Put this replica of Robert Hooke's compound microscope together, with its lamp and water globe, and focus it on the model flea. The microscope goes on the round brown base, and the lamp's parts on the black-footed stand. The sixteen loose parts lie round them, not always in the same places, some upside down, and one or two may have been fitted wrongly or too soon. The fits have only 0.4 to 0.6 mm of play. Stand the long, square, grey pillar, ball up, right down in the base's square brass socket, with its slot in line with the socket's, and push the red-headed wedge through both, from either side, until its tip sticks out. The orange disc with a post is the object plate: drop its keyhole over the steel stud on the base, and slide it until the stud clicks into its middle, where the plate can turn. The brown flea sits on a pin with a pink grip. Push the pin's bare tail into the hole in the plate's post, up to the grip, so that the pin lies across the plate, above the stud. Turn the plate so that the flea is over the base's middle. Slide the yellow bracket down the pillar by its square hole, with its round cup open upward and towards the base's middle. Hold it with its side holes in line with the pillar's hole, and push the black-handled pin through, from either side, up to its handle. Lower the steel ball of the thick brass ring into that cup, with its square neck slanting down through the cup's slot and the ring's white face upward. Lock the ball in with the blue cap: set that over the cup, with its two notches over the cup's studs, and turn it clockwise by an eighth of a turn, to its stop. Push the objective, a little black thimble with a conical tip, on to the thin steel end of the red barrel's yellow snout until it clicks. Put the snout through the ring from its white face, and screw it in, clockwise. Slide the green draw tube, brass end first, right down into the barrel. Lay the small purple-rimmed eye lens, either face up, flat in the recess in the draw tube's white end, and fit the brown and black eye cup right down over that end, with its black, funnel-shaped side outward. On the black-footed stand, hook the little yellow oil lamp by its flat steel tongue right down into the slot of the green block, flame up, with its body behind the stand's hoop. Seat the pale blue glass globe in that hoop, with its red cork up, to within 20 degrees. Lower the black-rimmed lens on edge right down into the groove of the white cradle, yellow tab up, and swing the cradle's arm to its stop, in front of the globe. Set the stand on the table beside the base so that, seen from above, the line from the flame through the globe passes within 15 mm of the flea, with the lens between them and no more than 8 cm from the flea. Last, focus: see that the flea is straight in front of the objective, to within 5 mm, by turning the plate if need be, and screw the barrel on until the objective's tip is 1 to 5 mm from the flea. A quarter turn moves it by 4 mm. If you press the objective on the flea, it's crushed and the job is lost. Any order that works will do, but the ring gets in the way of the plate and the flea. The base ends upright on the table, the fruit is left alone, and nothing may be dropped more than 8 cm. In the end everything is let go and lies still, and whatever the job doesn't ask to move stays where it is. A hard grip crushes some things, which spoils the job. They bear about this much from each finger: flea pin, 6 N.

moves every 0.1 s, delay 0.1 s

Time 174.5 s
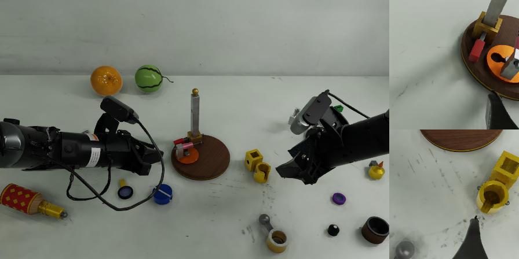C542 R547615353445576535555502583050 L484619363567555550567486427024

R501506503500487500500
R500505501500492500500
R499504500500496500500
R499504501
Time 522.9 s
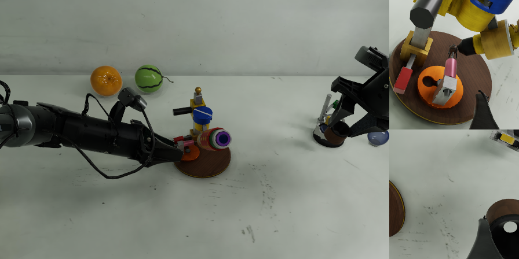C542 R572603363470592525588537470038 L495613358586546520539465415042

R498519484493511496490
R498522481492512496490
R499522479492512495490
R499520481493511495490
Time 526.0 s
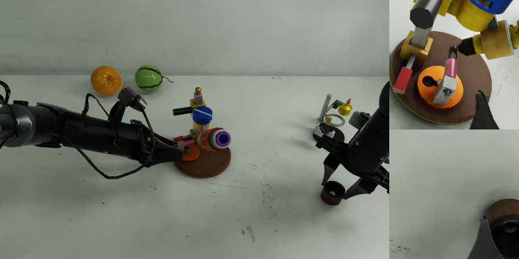C542 R571626346486599509575517436038 L495613358586546520539465415042

hold
hold
hold
R500501500500500500521
R500500500500500500521
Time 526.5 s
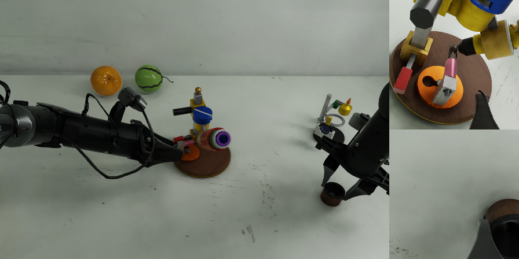C542 R571626345486599509575517436043 L495613358586546520539465415042

R500500500500500500514
hold
R500500499499498499500
R499500499499497497500
R499500498498492495500
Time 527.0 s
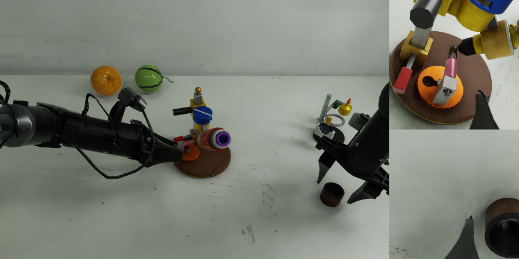C542 R571626345486599509575516436057 L495613358586546520539465415042

R499500498497489493500
R499499499496487492500
R499499498495486492500
R499500498495486492500
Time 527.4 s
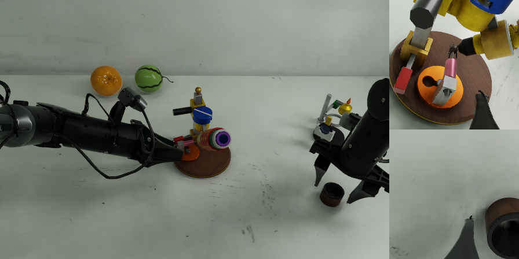C542 R570627345492600506583510445057 L495613358586546520539465415042

R500500497495486492500
R501503498496491494500
R501505499498494496500
R501504500499497498500
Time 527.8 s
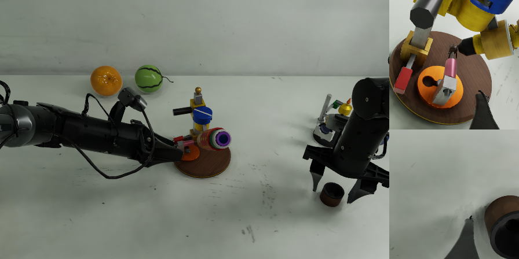C542 R570628345499600501590502456057 L495613358586546520539465415042

R501502500
hold
hold
hold
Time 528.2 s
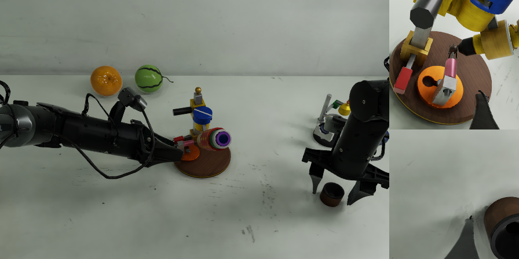C542 R570629344499600500590501457057 L495613358586546520539465415042

R501500500499500499460
R501499500499500499460
R500499500500500500460
R500499501500500500463
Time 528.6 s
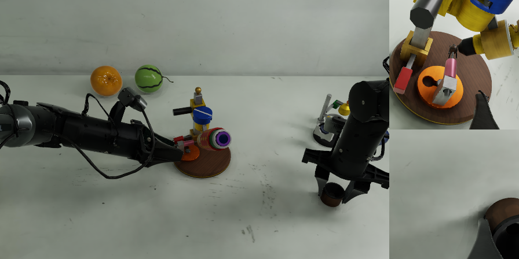C542 R570629344500600500591500458038 L495613358586546520539465415042

R500499501500500500463
R500499500500500500463
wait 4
R500490500
R499481501
R496471503503495499490
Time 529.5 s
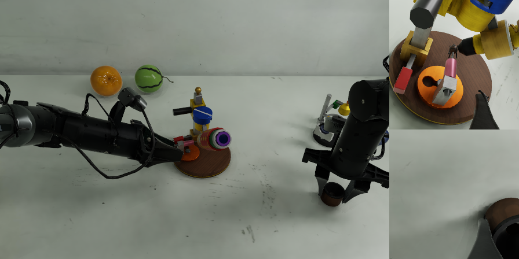C542 R570628344500600499591500458038 L495613358586546520539465415042

R492463505506491497490
R487459506508485496490
R484457507510481494490
R483456506511479494490
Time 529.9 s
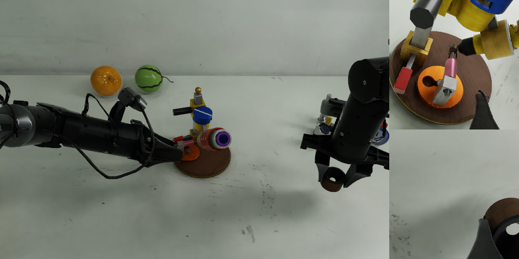C542 R567617346503600505595499468038 L495613358586546520539465415042

R482455506511478493490
R481458505511479493490
R481462504511479493490
R480470503511479493490
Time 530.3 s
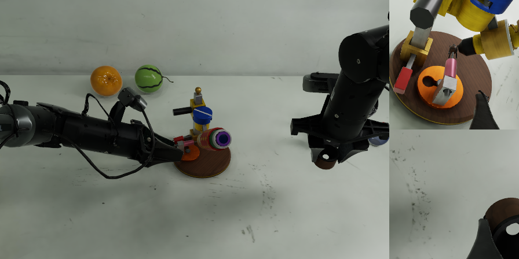C542 R561604348507598517599494491038 L495613358586546520539465415042

R479476503511478494490
R477479503511478494490
R476481504512478494490
R474481503512478494490
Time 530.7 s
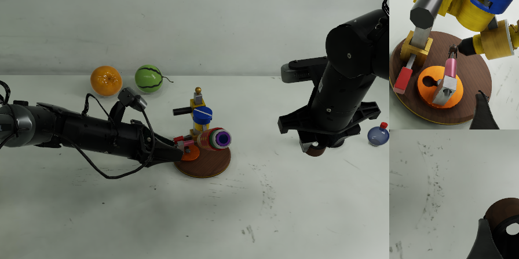C542 R553596348509595530598486517038 L495613358586546520539465415042

R474481503512478494490
R474480502513477495490
R473479501513477495490
R472479500513478495490
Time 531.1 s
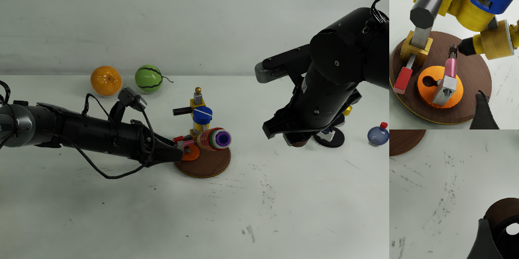C542 R544591348506590543590477538038 L495613358586546520539465415042

R471478499513478494490
R471481497513478494490
R472483497513478494490
R471489496513478495490
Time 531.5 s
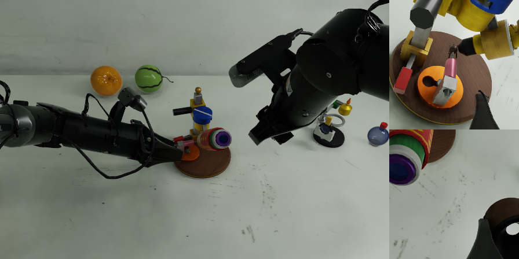C542 R537586347501585553578467553038 L495613358586546520539465415042

R470495496514478495490
R468500493514478495490
R469502492513479496490
R477500494510485498490
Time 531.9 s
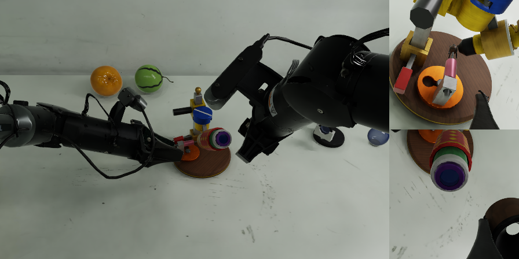C542 R528586345493578562561454565038 L495613358586546520539465415042

R480499495508487499490
R483499495506489500490
R483500495506489500490
R485500495505491500490
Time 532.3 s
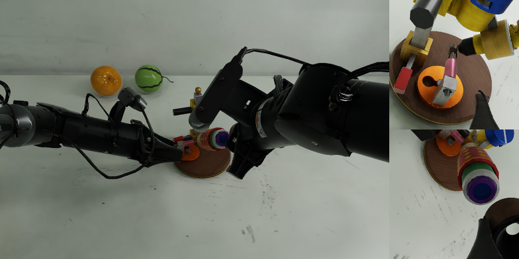C542 R522587343487574566551448569038 L495613358586546520539465415042

R487499496504492501490
R489500498504494501490
R490501500503495501490
R491502501503495501490
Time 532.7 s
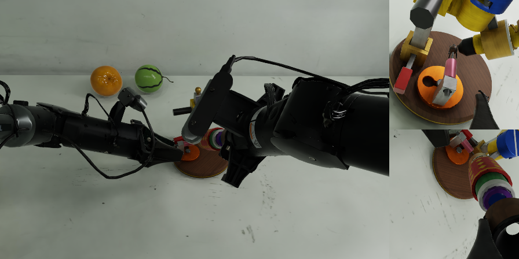C542 R519588342483572567545445571038 L495613358586546520539465415042

R491504502502495502490
R492505501501496502490
R494504501
R497503501
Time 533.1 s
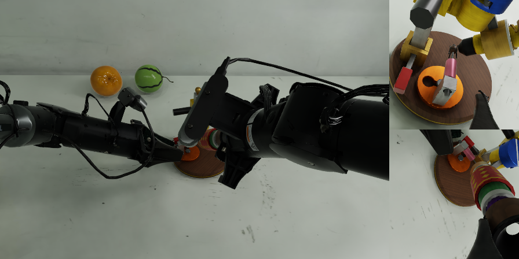C542 R517588342480571568543444571038 L495613358586546520539465415042

R497503500
R497502500
R497502500
R498502500
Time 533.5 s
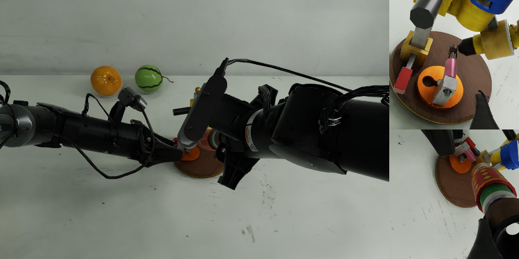C542 R516589342479571568542444571038 L495613358586546520539465415042

R499502500
hold
hold
hold
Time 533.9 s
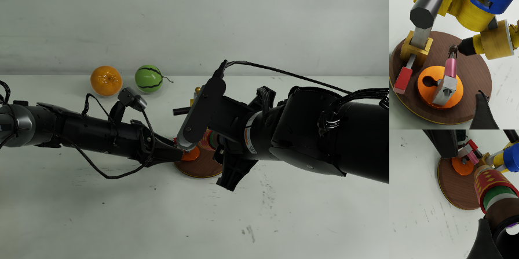C542 R516589342478570568542444572038 L495613358586546520539465415042

hold
R501499502495501498490
R502498504490501497490
R502496504486501495490
R503496502484501495490
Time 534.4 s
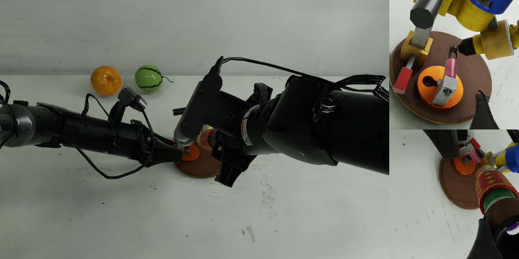C542 R515589343480574564541447574038 L495613358586546520539465415042

R502497501483501494490
R502498500482500495490
R502498499481500495490
R502498498482500495490
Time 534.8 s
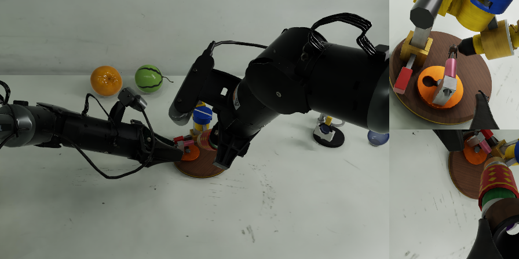C542 R515588345486586548539460583038 L495613358586546520539465415042

R502498497487500496490
R502499496492500498490
R502499497496500499490
R501498498
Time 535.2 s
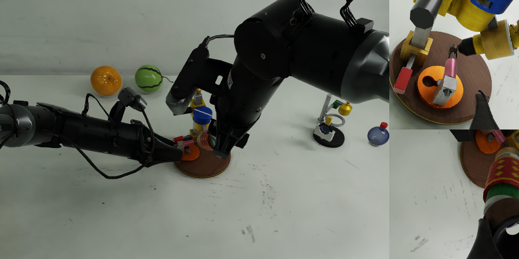C542 R516588345489591540537467587038 L495613358586546520539465415042

R501498498
R501498498
R501498498
R500498499
